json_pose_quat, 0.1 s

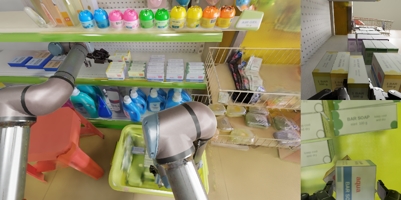R 281 -22 59, -17 -6 -98, -17 -98 8, 79. L 830 338 589, 1 -92 -39, -100 -1 0, 34. Camera 74 -20 1093, 64 10 -76, 10 -99 -5
{"right": {"position": [0.281, -0.022, 0.059], "rotation": [0.035, 0.992, -0.086, -0.081], "gripper": 0.079}, "left": {"position": [0.830, 0.338, 0.589], "rotation": [0.388, 0.594, -0.586, 0.392], "gripper": 0.034}}

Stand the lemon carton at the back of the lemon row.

{"right": {"rotation": [0.034, 0.992, -0.086, -0.081], "gripper": 0.080}, "left": {"position": [0.834, 0.337, 0.587], "rotation": [0.389, 0.595, -0.585, 0.391], "gripper": 0.000}}
